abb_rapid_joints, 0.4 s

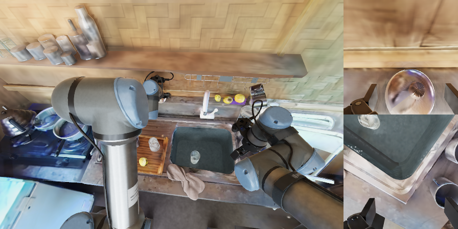R joints -62 -80 -139 -50 90 -6, 355 -263 372, 0 0 -100, 55 -84 0, 88. L joints -88 -132 -103 -2 89 0, 742 188 299, 55 0 -83, 1 -100 1, 87. Camera 74 2 1055, 57 10 -82, 12 -99 -4
T_ROB_R: MoveAbsJ [-62.0,-80.3,-139.1,-50.4,90.0,-6.1], vmax, fine, tool0;
T_ROB_R: g_MoveTo 87.6;
T_ROB_L: MoveAbsJ [-87.8,-131.6,-103.2,-1.9,89.0,0.2], vmax, fine, tool0;
T_ROB_L: g_MoveTo 86.7;

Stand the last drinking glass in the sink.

T_ROB_R: g_MoveTo 87.5;
T_ROB_L: MoveAbsJ [-87.7,-118.6,-110.8,-12.7,89.0,20.3], vmax, fine, tool0;
T_ROB_L: g_MoveTo 87.1;
